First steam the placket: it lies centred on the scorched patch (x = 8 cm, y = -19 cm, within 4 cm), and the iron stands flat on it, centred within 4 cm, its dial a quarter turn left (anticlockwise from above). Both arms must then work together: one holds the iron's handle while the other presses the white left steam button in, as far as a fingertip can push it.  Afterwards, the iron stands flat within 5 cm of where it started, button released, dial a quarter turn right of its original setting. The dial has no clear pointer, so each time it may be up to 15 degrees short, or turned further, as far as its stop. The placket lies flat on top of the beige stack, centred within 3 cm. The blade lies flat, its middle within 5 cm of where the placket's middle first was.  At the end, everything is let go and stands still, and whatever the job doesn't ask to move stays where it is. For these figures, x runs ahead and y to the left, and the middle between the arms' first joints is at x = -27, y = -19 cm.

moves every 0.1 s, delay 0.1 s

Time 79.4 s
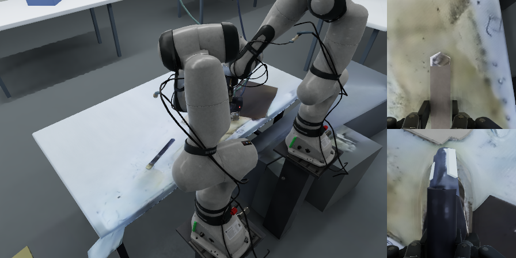C543 R549715538502600500512500599033e616567488 L518736491501600499549499413041e506580421

L499484500
L499472501
R499487501 L494458498
R498474503501500501490 L488448494500501500500
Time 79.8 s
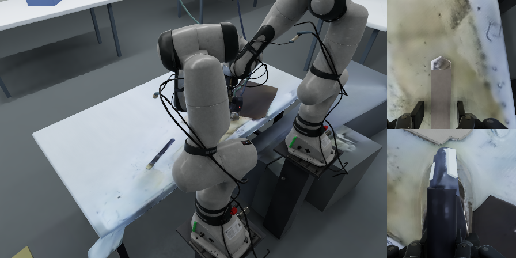C543 R549715538502600500512500599033e616567488 L519735493503600500550498413045e506579420

R497465504 L474447487503501498500
R496457505503500501490 L463452480505500495500
R493450509505500503490 L454459472506500493500
R492452512506501504490 L463472472504500496500
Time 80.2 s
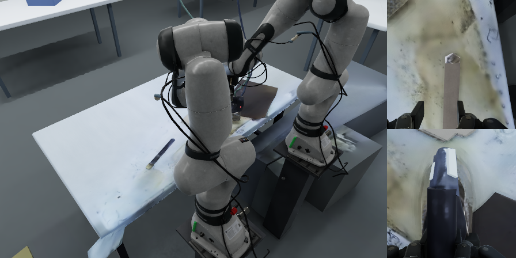C543 R549713537503600496512503599033e616567487 L514723494509600503552498414045e507574411

R489450510507501504490 L464475472505501496500
R487449507507500504490 L467475474506501495500
R485448503507500504490 L464473474507500493500
R486453505507501504490 L470477476505501496500
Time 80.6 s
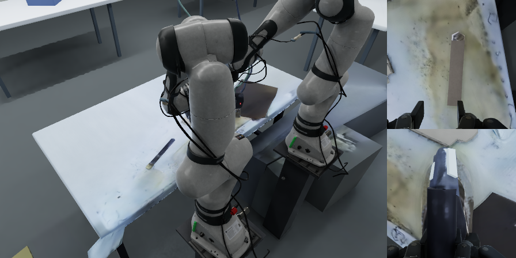C543 R548707536503600497511503599033e620566483 L503718489517598509554499416045e508570403

R481459497507501504490 L469475475505501495500
R477465489506501504490 L468474476506501494500
R472469481506501503490 L464472475507500492500
R475470486506502503490 L472476478506500494500
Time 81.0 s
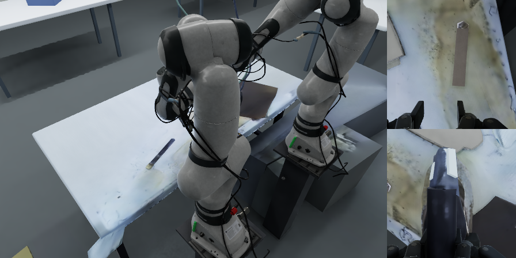C543 R545704531502600498509502600033e621565479 L492713485525596516556500417045e509568397

R472471482506502504490 L473475479507500493500
R469471479505503504490 L476474480509500490500
R470471481505503504490 L478474482509500490500
R466472477505503504490 L487478488511499488500
